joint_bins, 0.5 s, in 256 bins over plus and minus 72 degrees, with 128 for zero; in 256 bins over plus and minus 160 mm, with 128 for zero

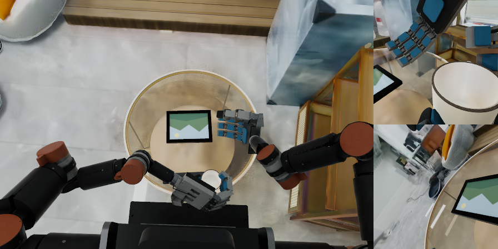R joints 1 88 125 96 34 -49 45, 489 -108 202, 11 99 2, -1 -1 100, 138, tips -101 -34 149, -161 -197 130, -132 -215 128, -105 -236 123. L joints -136 -96 -18 85 81 47 118, 275 -73 119, 78 -35 -52, -25 -93 25, 54, tips -100 56 141, -114 139 143, -82 147 140, -41 136 123. Camera 57 -5 1236, 37 2 -93, 3 -100 -1

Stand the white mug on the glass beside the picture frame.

128 128 128 128 128 128 128 255 128 128 128 128 128 128 128 128 128 128 128 128 124 155 125 144 121 119 125 89 128 128 128 128 128 128 128 128 128 128 128 128
